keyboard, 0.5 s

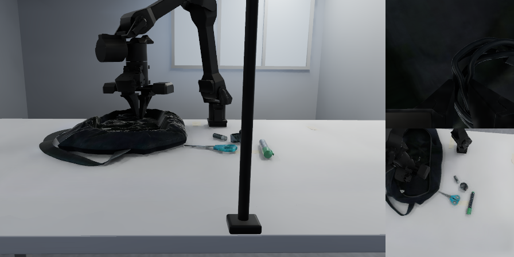R -145 136 875, 2 100 2, -96 2 28, 7. Camera 203, 0 19 98, 100 -1 0

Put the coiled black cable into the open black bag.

> d1 f36 x7
